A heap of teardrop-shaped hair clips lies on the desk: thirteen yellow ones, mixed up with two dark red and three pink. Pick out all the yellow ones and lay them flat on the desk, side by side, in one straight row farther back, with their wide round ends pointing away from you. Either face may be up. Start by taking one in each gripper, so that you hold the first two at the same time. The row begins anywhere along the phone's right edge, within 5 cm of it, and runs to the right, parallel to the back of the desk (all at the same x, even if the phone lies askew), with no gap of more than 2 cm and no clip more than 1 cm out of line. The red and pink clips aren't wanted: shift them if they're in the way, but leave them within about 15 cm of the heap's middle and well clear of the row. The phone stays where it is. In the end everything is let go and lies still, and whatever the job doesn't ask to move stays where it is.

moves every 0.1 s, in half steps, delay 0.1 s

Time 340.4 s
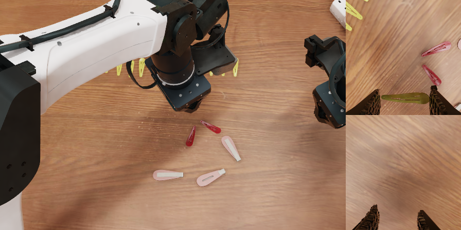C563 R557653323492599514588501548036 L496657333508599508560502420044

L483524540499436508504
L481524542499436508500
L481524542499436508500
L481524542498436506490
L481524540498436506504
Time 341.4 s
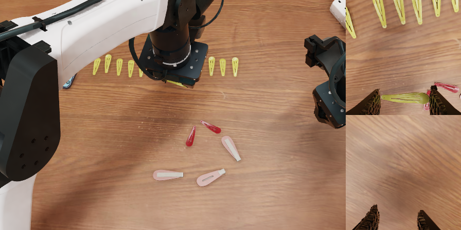C563 R557653323492599514588501548036 L494657343503600508598499479044

L479526542501436508500
L479528540501436508500
L477528540499436508500
L477528540499436508500
L477528540500436506490
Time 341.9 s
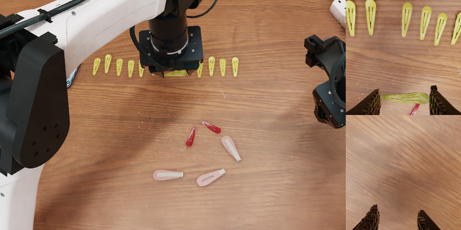C563 R557653323492599514588501548036 L493656348501600506599498515044

L479528538500436506490
L479528536499436508504
L479530536499436508500
L479532536499436508500
L477532534499436508500
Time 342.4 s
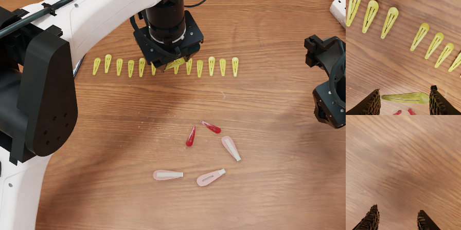C563 R557653323492599514588501548036 L491656353500600506587497549044

L477530536501436508500
L477530534501436508500
L479532532499436508500
L479532532499436508500
L478534530499436508490
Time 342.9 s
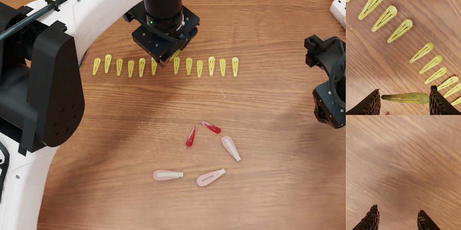C563 R557653323492599514588501548036 L490656357499600505564497577044

L478534530499436508490
L478532528501436508504
L480544526501438508500
L480554522499444508500
L480558522499452508500
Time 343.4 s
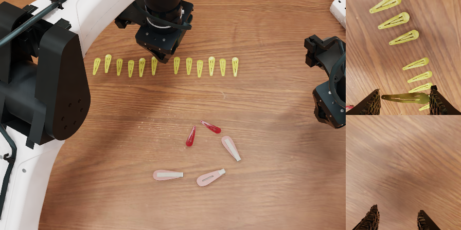C563 R557653323492599514588501548036 L489657360498600504534497594044

L480556520499458508500
L482552520499464508490
L481554516499468508504
L483558515499470508500
L481556514497470508500
